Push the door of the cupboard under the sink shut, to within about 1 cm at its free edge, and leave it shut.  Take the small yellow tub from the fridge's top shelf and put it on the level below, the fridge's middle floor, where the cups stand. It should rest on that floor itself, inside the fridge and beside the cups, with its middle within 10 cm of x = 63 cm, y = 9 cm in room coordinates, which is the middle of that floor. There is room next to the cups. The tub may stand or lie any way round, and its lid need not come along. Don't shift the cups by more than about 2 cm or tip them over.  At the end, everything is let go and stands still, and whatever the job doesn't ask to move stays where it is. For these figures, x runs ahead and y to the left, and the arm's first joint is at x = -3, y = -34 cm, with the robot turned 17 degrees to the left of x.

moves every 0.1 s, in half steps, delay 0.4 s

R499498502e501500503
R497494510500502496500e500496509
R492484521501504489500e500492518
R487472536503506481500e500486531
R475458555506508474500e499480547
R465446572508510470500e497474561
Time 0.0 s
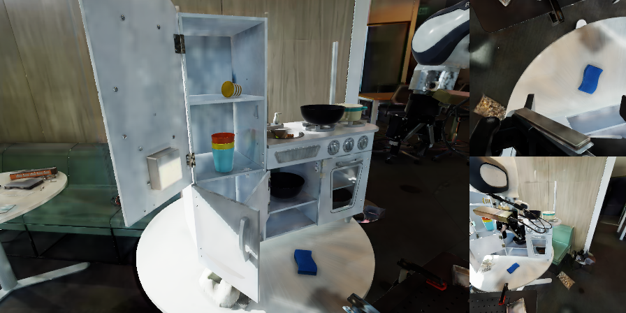C518 R616561404487599499402487483087e633469287

R450438584510512465500e492470574
R434430594515514465500e487468585
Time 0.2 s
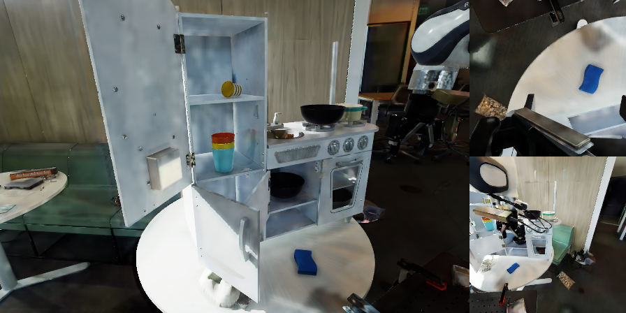C518 R616561404489599499402489484087e633469287

R415422601520514463500e479466592
R392414603525514463500e470468597
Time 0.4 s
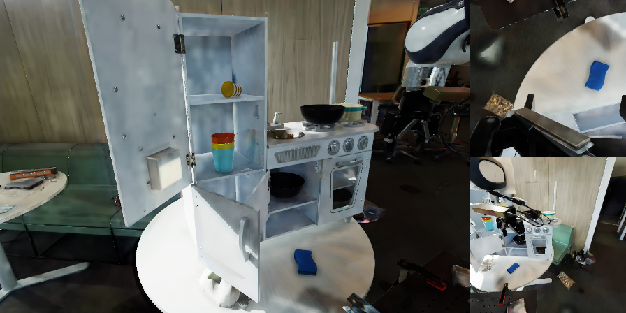C518 R614558407494600501401495486087e633468289

R370408601530516466500e462470600
R346404596536516471500e454474598
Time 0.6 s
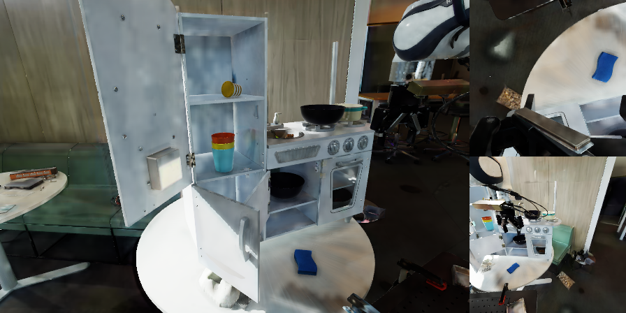C518 R610554412502600505401503488087e633466293

R325402584540514477500e446478596
R305400569544514484500e440482591
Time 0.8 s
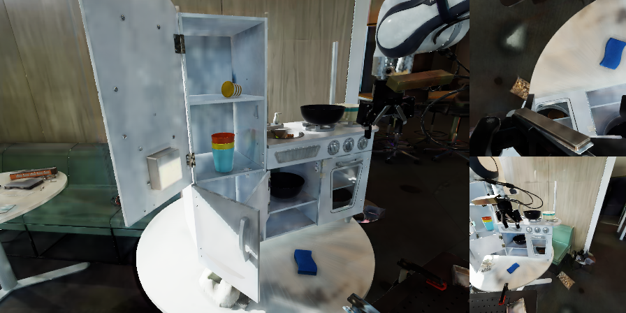C518 R604548419511599511401512492087e632465298

R292400552546512489500e434486585
R283400534546512496500e430490579
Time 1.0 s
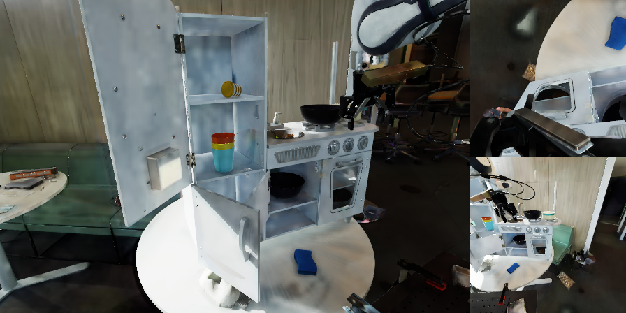C518 R594542426519596520402520496087e630463304

R278404516547510505500e426494573
R279410501546508511500e424498563
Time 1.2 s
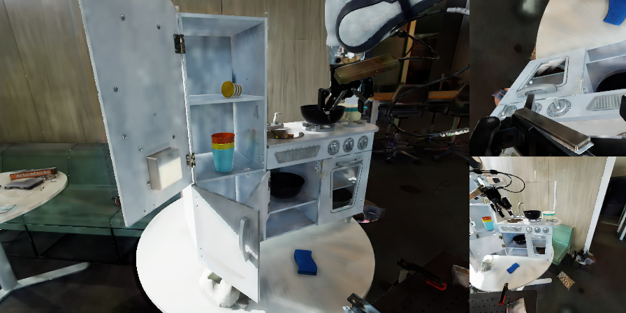C518 R580535431524592530403525501087e627461309

R287414485541506516500e426502555
R300422471538506519500e427504549
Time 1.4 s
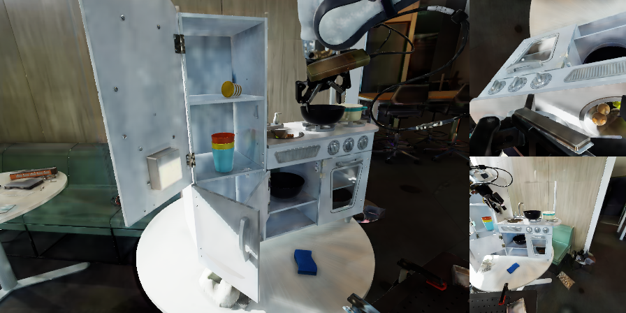C518 R564528434527587541404526506087e624460314

R319428465532506520500e431506542
R342438463528504520500e437508534
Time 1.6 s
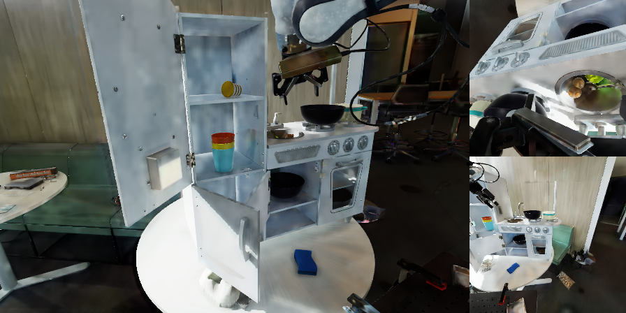C518 R547522434525582552403523510087e619460319

R368446464522504518500e445508526
R400456473517504515500e454508522
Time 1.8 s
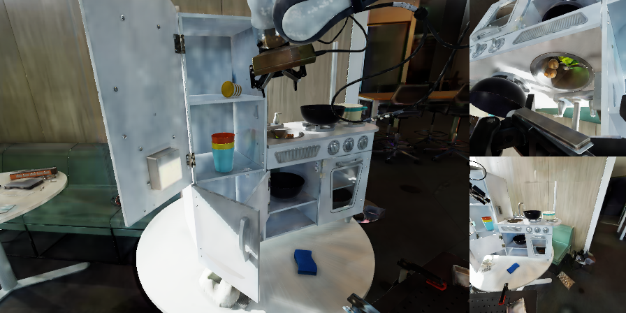C518 R530516432521577561402517512087e615460322

R435466483511504510500e465506516
R464476496506506505500e476504513
